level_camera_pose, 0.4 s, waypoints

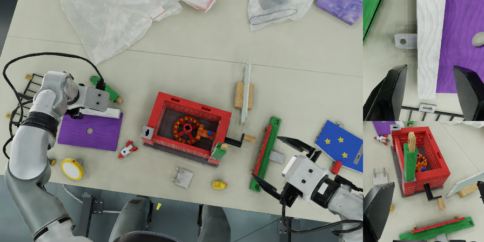R 172 618 79, -66 50 57, 56 -19 81, 82. L -261 802 236, -1 100 0, -12 0 -99, 44. Camera 837, 0 97 24, 100 0 0
R543654270434550557556481581082 L435700309499600500488500401044

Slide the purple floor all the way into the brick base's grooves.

R543654270434550557556481581083 L435705310500600500487500401044
